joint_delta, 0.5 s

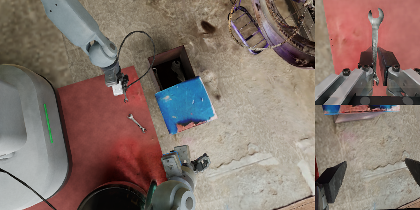R joints 36 33 -102 94 31 -18 -23, 544 -276 283, 40 20 -89, 92 -3 40, 81. L joints 20 -50 63 -87 -9 32 30, 346 86 56, 6 -27 -96, -99 7 -8, 8. Camera 429 -201 1110, 5 17 -98, 96 -27 0

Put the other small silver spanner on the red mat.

R500500500500500500500499 L518472504554504471486495
